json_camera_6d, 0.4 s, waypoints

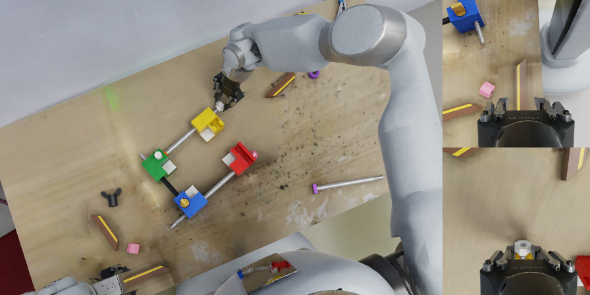R 1 -120 1268, -20 38 90, 67 73 -16, 30. L -225 334 1121, 24 12 96, 37 91 -20, 49. Camera 1239, 0 -22 -98
{"right": {"position": [0.001, -0.120, 1.268], "rotation": [0.717, -0.571, 0.399, 0.668, 0.727, -0.160], "gripper": 0.030}, "left": {"position": [-0.225, 0.334, 1.121], "rotation": [0.897, -0.408, -0.172, 0.373, 0.905, -0.203], "gripper": 0.049}}

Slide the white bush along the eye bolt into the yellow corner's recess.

{"right": {"position": [0.000, -0.119, 1.268], "rotation": [0.717, -0.570, 0.401, 0.668, 0.727, -0.161], "gripper": 0.000}, "left": {"position": [-0.225, 0.334, 1.121], "rotation": [0.897, -0.406, -0.172, 0.371, 0.906, -0.204], "gripper": 0.045}}
